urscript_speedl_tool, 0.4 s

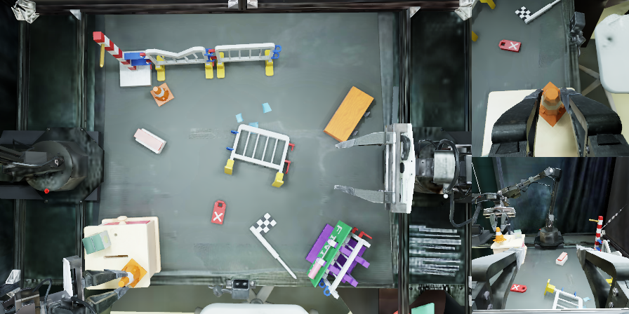R 170 548 -7, -100 -3 2, 2 2 100, 63. L -257 666 -253, 77 64 6, 7 1 -100, 18. Camera 853, -3 100 2, 100 3 0

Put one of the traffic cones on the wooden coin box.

speedl(in_tool([0.000, 0.000, 0.000, 0.00, 0.00, 0.00]), a=5) # right
rq_move(0) # right
speedl(in_tool([-0.007, 0.004, -0.008, -0.01, -0.01, 0.01]), a=5) # left
rq_move(255) # left
